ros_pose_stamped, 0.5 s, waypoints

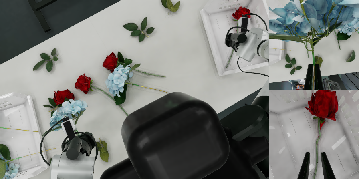R 295 -597 47, 30 -30 -90, -59 -81 7, 27. L 205 225 203, 31 -4 -95, -6 -100 2, 4. Camera 143 25 1175, 14 -8 -99, -46 -89 0
right_pose: {position: {x: 0.2946, y: -0.5970, z: 0.0474}, orientation: {x: 0.930, y: -0.294, z: 0.194, w: 0.100}}
right_gripper: {position: 0.0266}
left_pose: {position: {x: 0.2054, y: 0.2251, z: 0.2025}, orientation: {x: 0.987, y: -0.030, z: 0.157, w: 0.014}}
left_gripper: {position: 0.0039}

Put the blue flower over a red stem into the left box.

right_pose: {position: {x: 0.2760, y: -0.5425, z: 0.1574}, orientation: {x: 0.962, y: -0.153, z: 0.221, w: 0.057}}
right_gripper: {position: 0.0276}
left_pose: {position: {x: 0.2413, y: 0.3439, z: 0.2070}, orientation: {x: 0.970, y: 0.198, z: 0.138, w: -0.025}}
left_gripper: {position: 0.0000}
